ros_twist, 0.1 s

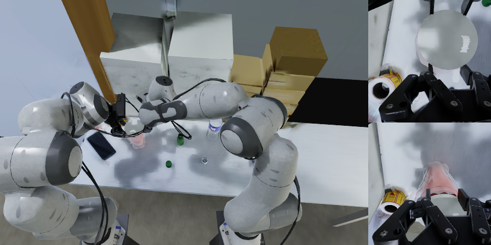R 461 134 154, -3 33 -94, -100 -9 0, 50. L 452 238 154, 4 -34 -94, -100 -9 -1, 51. Camera -160 -24 1126, 55 -4 -83, -3 -100 2

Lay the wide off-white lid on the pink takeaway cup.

right_twist: {linear: {x: 0.001, y: 0.002, z: -0.036}, angular: {x: 0.00, y: 0.00, z: 0.00}}
right_gripper: {position: 0.050}
left_twist: {linear: {x: 0.001, y: 0.002, z: -0.036}, angular: {x: 0.00, y: 0.00, z: 0.00}}
left_gripper: {position: 0.051}
